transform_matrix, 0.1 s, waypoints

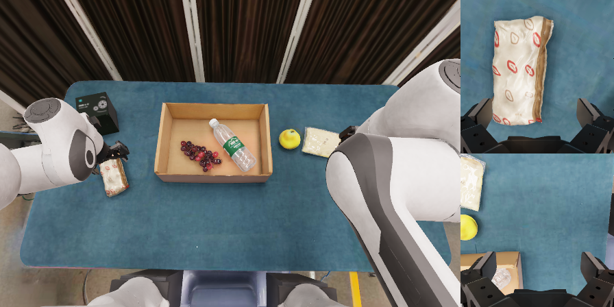R 330 -255 319, -1 0 -100, -100 0 1, 85. L 396 377 93, -2 1 -100, 51 -86 -2, 85. Camera 157 -6 855, 36 0 -93, 4 -100 1
right matrix: 0.002 -1.000 -0.005 0.330 -1.000 -0.002 -0.002 -0.255 0.002 0.005 -1.000 0.319; gripper: 0.085
left matrix: 0.860 0.510 -0.023 0.396 0.510 -0.860 0.014 0.377 -0.012 -0.024 -1.000 0.093; gripper: 0.085

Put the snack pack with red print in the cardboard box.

left matrix: 0.882 0.471 -0.003 0.396 0.471 -0.882 -0.002 0.386 -0.004 0.001 -1.000 0.080
